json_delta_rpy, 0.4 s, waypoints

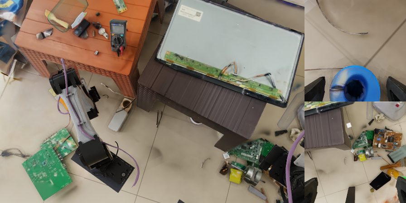R 271 -244 276, 45 0 -89, -1 -100 -1, 90. L 195 523 -322, 33 55 -76, 86 -51 0, 70. Camera 53 29 1021, 21 14 -97, 56 -83 0

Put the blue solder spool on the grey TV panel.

{"right": {"position": {"x": -0.1, "y": 0.0, "z": 0.1}}, "left": {"position": {"x": -3.4, "y": -5.3, "z": -5.2}, "rotation": {"roll": -1.2, "pitch": 0.9, "yaw": 0.0}, "grip": 0.57}}
